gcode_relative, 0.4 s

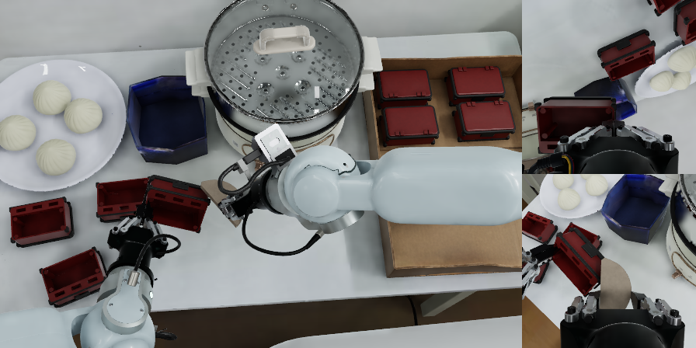R 433 41 182, 28 42 -87, 55 -81 -21, 45. L 449 189 161, 86 -4 -52, 21 93 29, 3. Camera 91 18 1094, 39 -3 -92, -8 -100 0

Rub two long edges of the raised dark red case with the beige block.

T1 G91 G1 X3.5 Y-13.9 Z14.2 A-5.4 B-4.4 C5.6 S0.0
T2 G91 G1 X-14.1 Y-18.2 Z-18.1 A-10.7 B22.4 C10.5 S0.0
